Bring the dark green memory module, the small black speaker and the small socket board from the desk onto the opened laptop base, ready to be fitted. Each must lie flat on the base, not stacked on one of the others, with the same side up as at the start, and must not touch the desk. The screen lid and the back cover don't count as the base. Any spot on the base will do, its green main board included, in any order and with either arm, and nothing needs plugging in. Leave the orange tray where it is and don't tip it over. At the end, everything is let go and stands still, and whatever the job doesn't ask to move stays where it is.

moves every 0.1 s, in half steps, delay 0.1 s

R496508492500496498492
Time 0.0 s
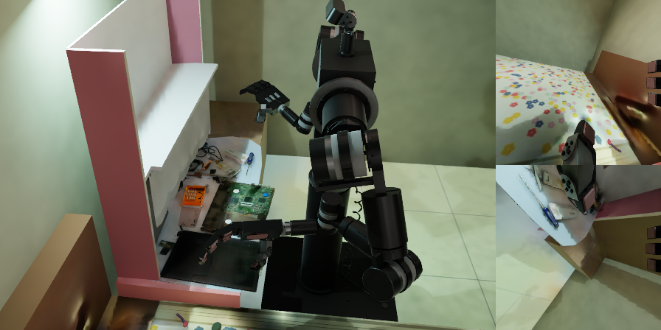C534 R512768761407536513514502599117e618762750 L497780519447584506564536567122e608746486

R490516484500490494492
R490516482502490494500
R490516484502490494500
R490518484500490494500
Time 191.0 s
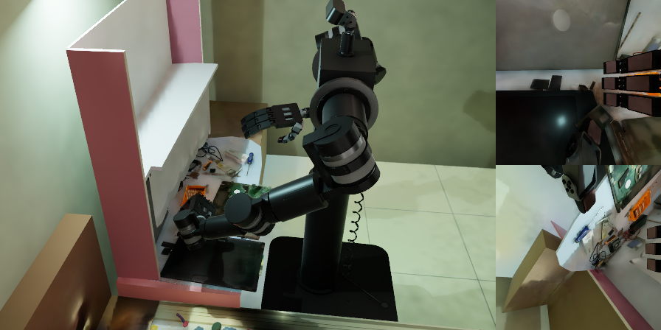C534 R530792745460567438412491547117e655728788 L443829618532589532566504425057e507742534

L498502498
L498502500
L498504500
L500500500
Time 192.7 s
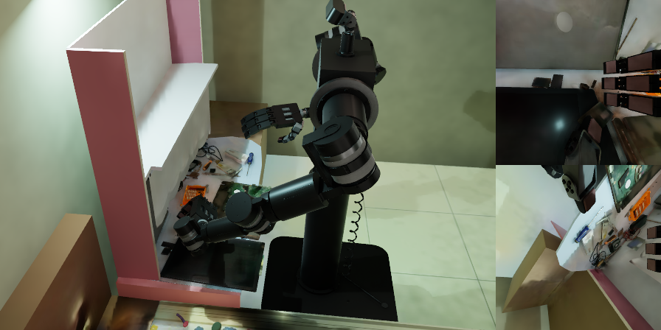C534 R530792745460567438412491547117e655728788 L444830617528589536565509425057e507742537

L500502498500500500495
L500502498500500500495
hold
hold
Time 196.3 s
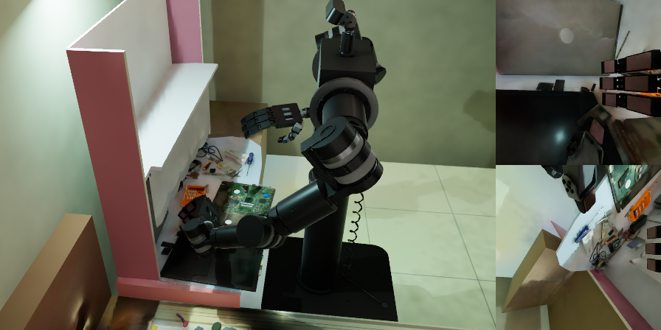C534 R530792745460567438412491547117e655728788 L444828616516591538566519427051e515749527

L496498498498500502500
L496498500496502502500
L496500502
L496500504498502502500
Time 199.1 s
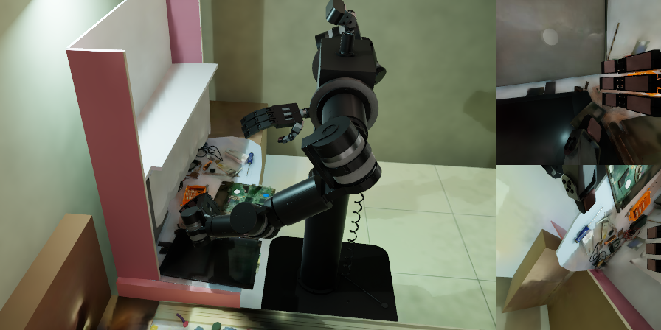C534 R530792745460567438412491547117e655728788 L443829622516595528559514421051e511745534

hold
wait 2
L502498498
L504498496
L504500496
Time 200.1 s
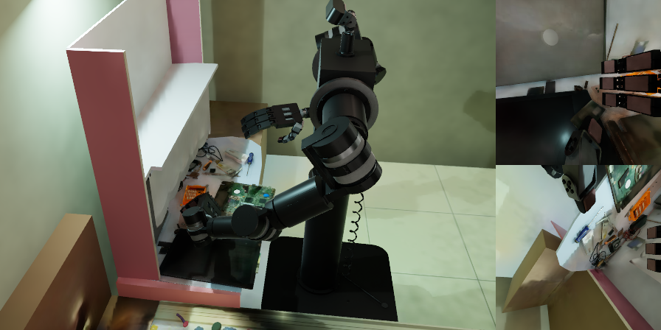C534 R530792745460567438412491547117e655728788 L444829621516595528559514420051e512746532

L502500496
L502500496
L502500496
L502498496
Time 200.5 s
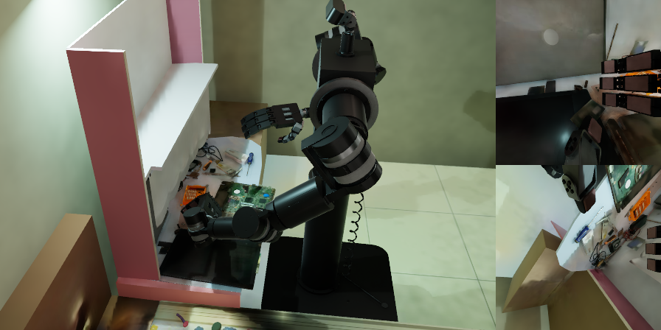C534 R530792745460567438412491547117e655728788 L445829621516595528559514420051e513747531

L502498496
L502500494
L500500496
L500498496
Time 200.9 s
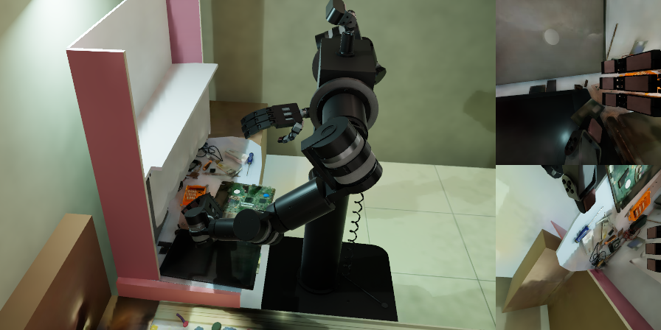C534 R530792745460567438412491547117e655728788 L445829620516595528559514420051e514748529

L500498496
L500500496
L502498496
L502498494
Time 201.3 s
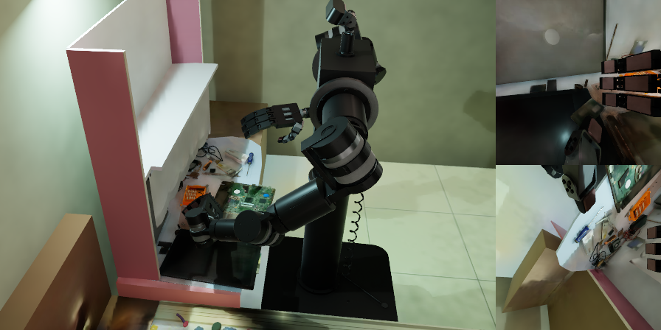C534 R530792745460567438412491547117e655728788 L446829620516595528559514420051e514748528

L500500494
L500500496
hold
L496498498
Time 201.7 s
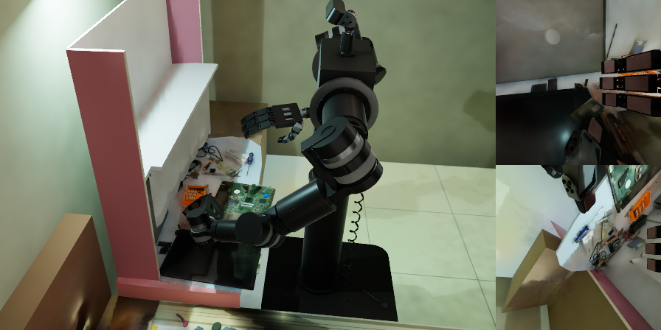C534 R530792745460567438412491547117e655728788 L447829620516595528559514420051e515749527

L496498498
L498498498
L498498498
L496498498
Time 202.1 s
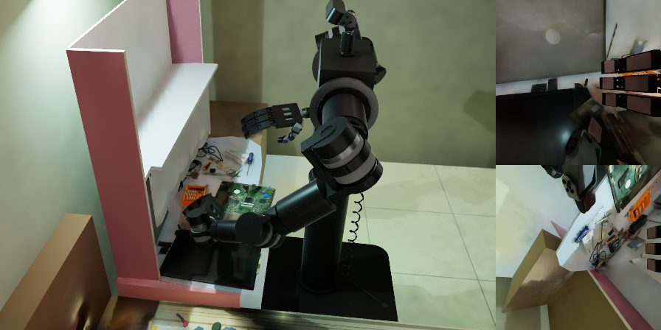C534 R530792745460567438412491547117e655728788 L447829619516595528559514420051e515749527

hold
hold
hold
L498484490500500500508
L496468480500498498508
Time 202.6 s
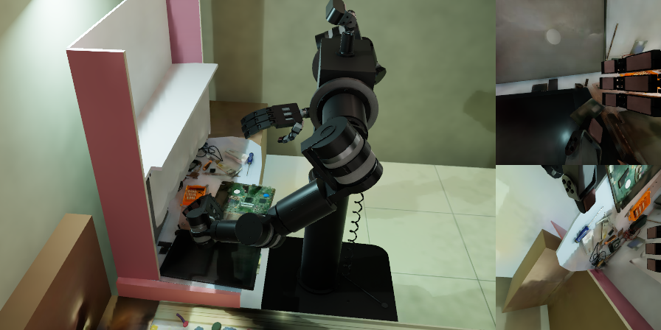C534 R530792745460567438412491547117e655728788 L446828619516595528559514420054e515749526

L496478474498496494507
L498490470498494492508
L500494472500492492500
L500496476500494492500
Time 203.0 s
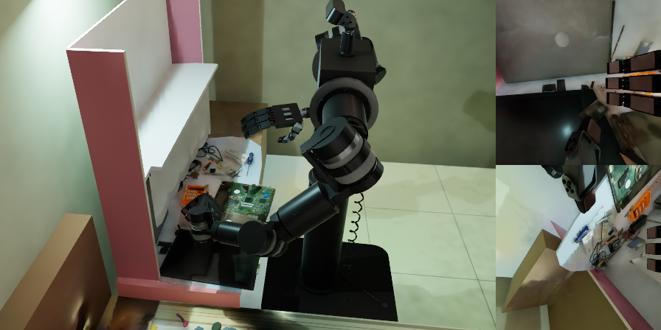C534 R530792745460567438412491547117e655728788 L446825614521594528563509423065e517750518

L500496476498496492507
L500494474498494492507
L498494472500492492500
L498496476500494494500
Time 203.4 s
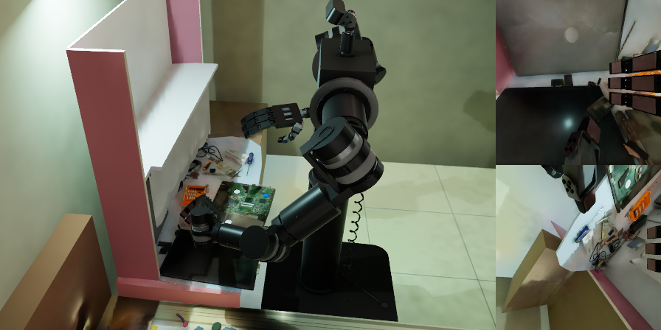C534 R530792745460567438412491547117e655728788 L447824608526592528566504425070e518750513

L500496476498494494507
L500494474498494492507
L498494472500494492500
L498496476500494492500
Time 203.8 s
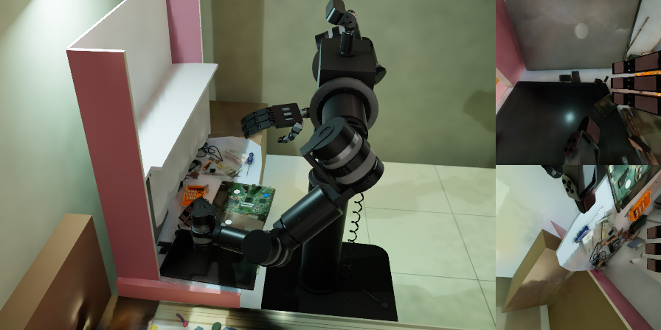C534 R530792745460567438412491547117e655728788 L448823603531590529570499428077e519750508

L500496478498494494507
L498494480498494496506
L498496482500496496500
L498496482500496494500
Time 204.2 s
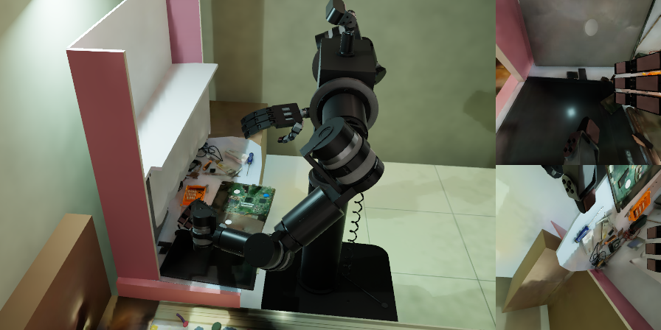C534 R530792745460567438412491547117e655728788 L448823599535589530573494431082e520750505

L498496484500496494500
L498496486
L498496490498498498500
L498498490498496498507
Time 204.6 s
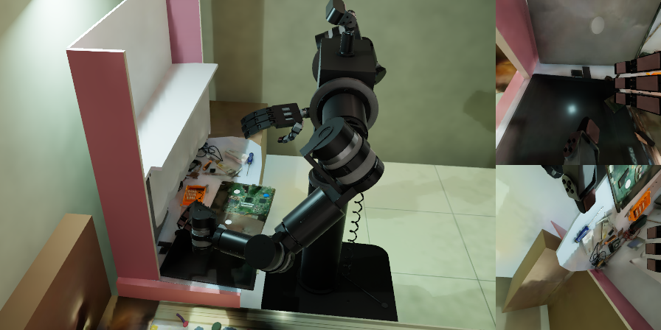C534 R530792745460567438412491547117e655728788 L448822596538587530574491433082e520750503

L496496490500498498507
L498498490
L496496490500498498500
L498496492
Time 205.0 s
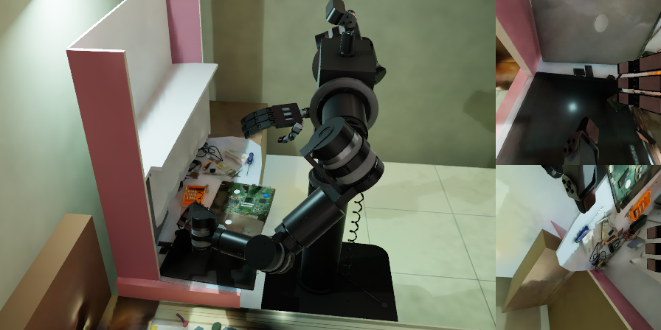C534 R530792745460567438412491547117e655728788 L448822594540587530574489434088e520750501

L498496492500496500500
L498498492
L498498494
L498496494500498498500
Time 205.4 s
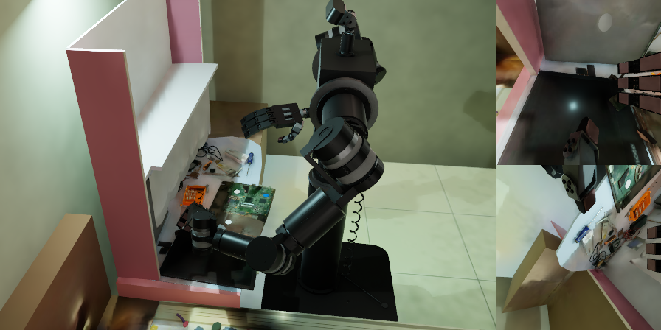C534 R530792745460567438412491547117e655728788 L449822593540586531575488435088e520750500

L498498494
L496498494
L496498494498498500500
L498496494
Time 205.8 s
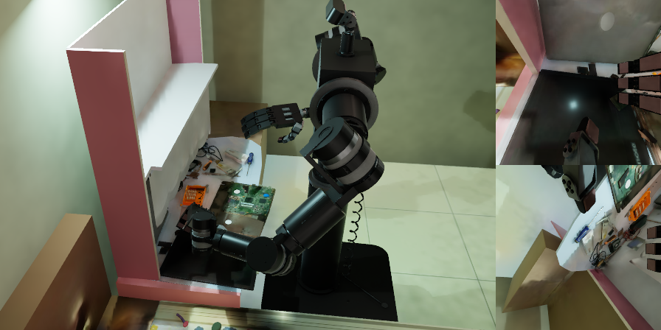C534 R530792745460567438412491547117e655728788 L449822592541585531576487436088e520750500

L498496494500500498500
L496498492
L496496494
L498496494500498500500
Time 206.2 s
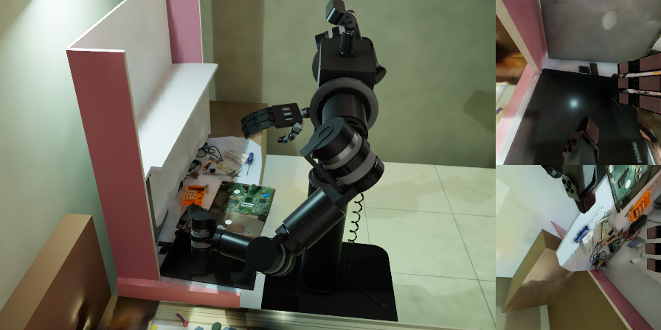C534 R530792745460567438412491547117e655728788 L449822591543585531575485436088e520749499

L498498496
L496498496
L496498498
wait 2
L498498498
hold
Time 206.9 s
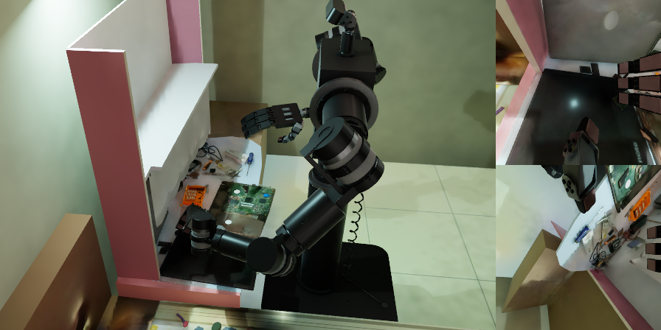C534 R530792745460567438412491547117e655728788 L449821590543585531576485437088e520749499

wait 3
L500500502
L498502504
L498502504
L500502504
L500502504500498500500
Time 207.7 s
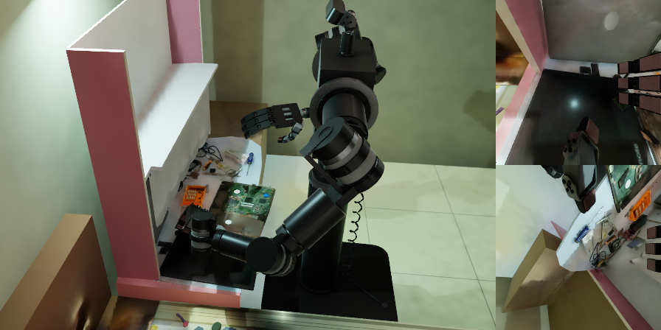C534 R530792745460567438412491547117e655728788 L448822590542585531576485437088e520749499

L500502506
L500502506
L500502504
L500502504
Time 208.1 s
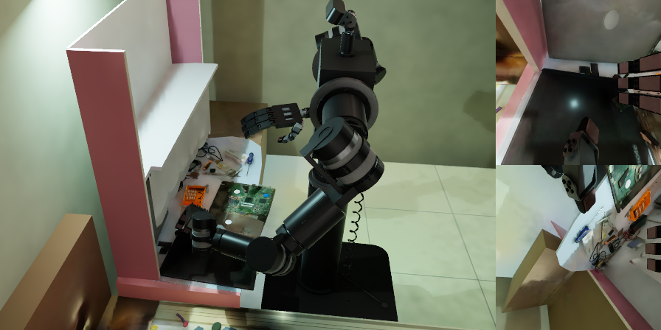C534 R530792745460567438412491547117e655728788 L448822591542585532577485437088e520750500

L500502504
L500502504
L500504504
L500504502
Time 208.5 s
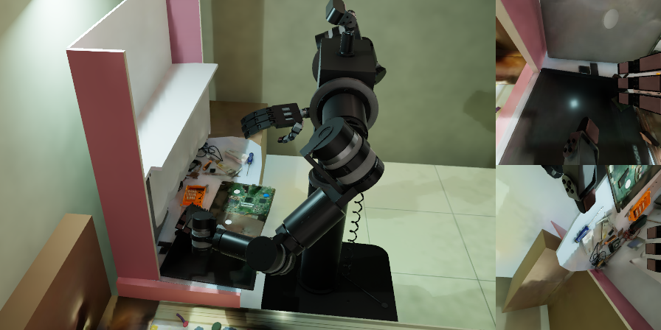C534 R530792745460567438412491547117e655728788 L448823592542585532577485438088e520750500

L500504502
L500504502
L500504500
hold
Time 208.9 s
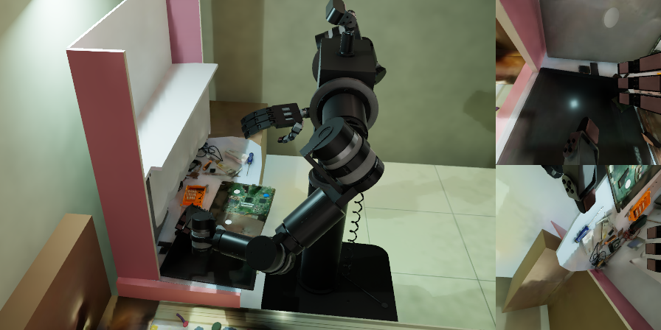C534 R530792745460567438412491547117e655728788 L448824592542585532577486438088e520750501

L500504500
L500506502
L502506502
hold
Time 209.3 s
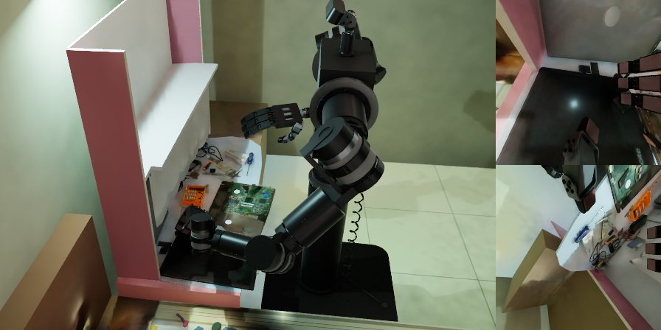C534 R530792745460567438412491547117e655728788 L448824592542585532577486438088e520750502

L502500502500498498500
L502500504500496498500
L502502504
L504500504500496500500
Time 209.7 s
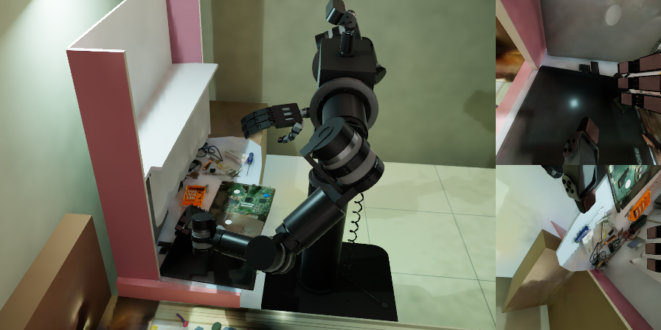C534 R530792745460567438412491547117e655728788 L448825593542585533578485439088e521750502

L504500504
L504502504500498500500
L502500506500496500500
L502500504
